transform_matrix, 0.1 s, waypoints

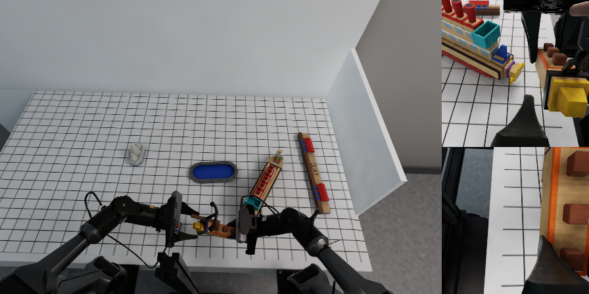R 129 -76 141, 1 71 -70, 100 -1 0, 31. L 131 39 191, 0 -86 -52, -100 0 1, 62. Camera -101 -35 988, 54 0 -84, 3 -100 2
right matrix: 0.010 1.000 0.008 0.129 0.702 -0.013 0.712 -0.076 0.712 -0.001 -0.702 0.141; gripper: 0.031
left matrix: 0.011 -1.000 -0.002 0.131 -0.518 -0.004 -0.855 0.039 0.855 0.010 -0.518 0.191; gripper: 0.062

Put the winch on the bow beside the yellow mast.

right matrix: -0.003 1.000 0.006 0.128 0.703 -0.002 0.711 -0.077 0.711 0.007 -0.703 0.141; gripper: 0.019
left matrix: 0.001 -1.000 -0.016 0.130 -0.519 0.013 -0.855 0.060 0.855 0.009 -0.519 0.206
